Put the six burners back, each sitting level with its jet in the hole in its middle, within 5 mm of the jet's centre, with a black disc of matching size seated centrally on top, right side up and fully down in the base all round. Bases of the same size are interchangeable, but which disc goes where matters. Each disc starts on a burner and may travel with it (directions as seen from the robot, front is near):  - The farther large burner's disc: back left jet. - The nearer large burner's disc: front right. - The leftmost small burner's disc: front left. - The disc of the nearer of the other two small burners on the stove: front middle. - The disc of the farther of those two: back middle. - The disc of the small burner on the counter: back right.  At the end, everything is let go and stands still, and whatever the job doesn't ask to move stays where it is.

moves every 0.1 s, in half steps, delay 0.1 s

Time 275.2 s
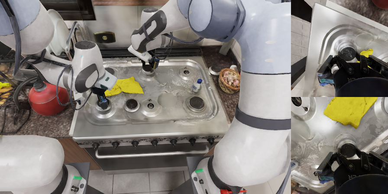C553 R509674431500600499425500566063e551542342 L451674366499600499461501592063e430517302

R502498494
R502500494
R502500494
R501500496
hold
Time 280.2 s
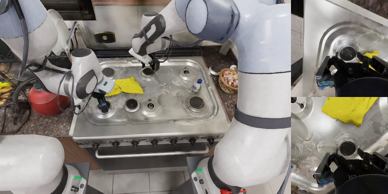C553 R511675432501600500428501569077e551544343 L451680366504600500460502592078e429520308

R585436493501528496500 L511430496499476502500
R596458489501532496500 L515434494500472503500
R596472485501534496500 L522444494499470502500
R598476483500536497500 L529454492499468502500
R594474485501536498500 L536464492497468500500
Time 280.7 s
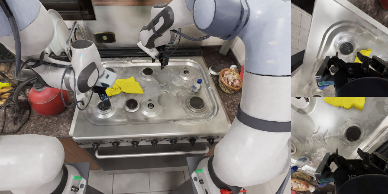C553 R528671434507600500441504581077e554540341 L453672368503600501448501585078e430517301

R592472487502536497500 L540470493497468500500
R591470488502538497500 L542474497497468500500
R590470487502540497500 L543478500497468500500
R590470487502540497500 L542480501499468502500
R588472486502542497500 L542482501499470502500
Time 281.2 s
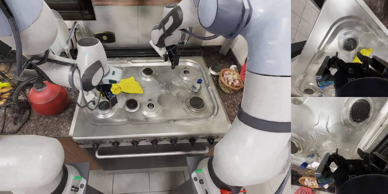C553 R546671436511599499460506592077e557539341 L460670367504600502432501573078e431516299

R589472484502542497500 L539486502498470503500
R589472484502542497500 L539488502496472502500
R589472484501542498500 L538490503496472502500
R588474486501542498500 L539492504496472502500
R587476487501544498500 L541494506496472502500
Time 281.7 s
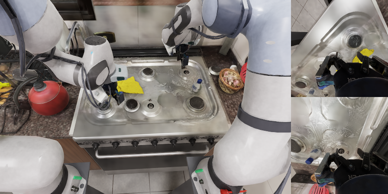C553 R564670437516599497484505598077e560538341 L465668368503600502420501560078e433516299

R587476490502544497500 L542496504496472502500
R585478493502542497500 L544498505496472502500
R585480496502542497500 L544500505496470502500
R583484499501542498500 L544500505496470502500
R585486503501542498500 L544500505496470502500
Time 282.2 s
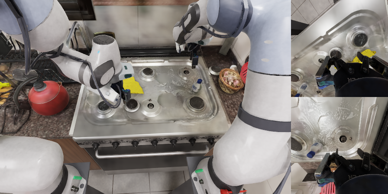C553 R581669437519598494508504600077e563539342 L472668368502600503410501544078e434517300

R587488507502540497500 L544500508496472502500
R588490509502540497500 L544500508496472502500
R587492507502538497500 L544502511495472504500
R586492509502538497500 L544502511495470504500
R586492509501536498500 L544506511495472504500
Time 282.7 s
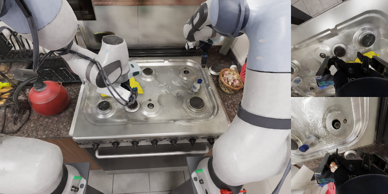C553 R599668438522597491530502595077e566541345 L479668369502600502404501528078e435518303

R587492510501534498500 L544508511496474502500
R561492508500526500500 L531506508496482502500
R556494509501524498500 L524508508498486503500
R548496506503522500500 L518510509498488503500
R545496506502520501500 L517508508498488503500
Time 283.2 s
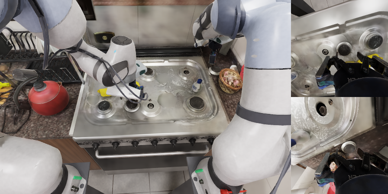C553 R612669440523596488543501590077e569545348 L485670370501600501401501516078e437520307

R533494502502516501500 L514506508498490503500
R530498503500514503500 L511506506498494503500
R526500502502514501500 L508506506
R522504501502514501500 L506506505
R520504500502512501500 L505506506
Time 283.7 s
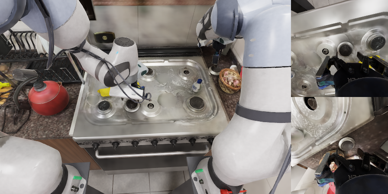C553 R618670440524596487549500587077e571548350 L486672370501600500401501513078e438521309

R517502500500512503500 L507504508
R512502501502510504500 L508504506
R507504500502508504500 L508504506
R506506499502508504500 L508506506
R503504500502506504500 L510504507
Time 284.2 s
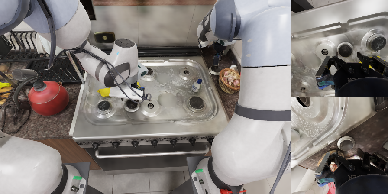C553 R620673440524596485550501586077e572550352 L485673370500600500401500513078e438521310

R502498501502506504500 L510502507
R502494501503506502500 L510500507
R500490503505506504500 L508498509
R502490501505506504500 L508496509
R502488501505506504500 L508496509
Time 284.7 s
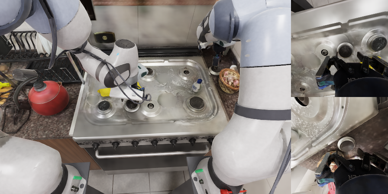C553 R620674440524596485551501586077e572551352 L485674370500600500401500513078e438522311

R502490501505506504500 L508498506
R500490500 L505500504
R498490499
R495492496
R492496497
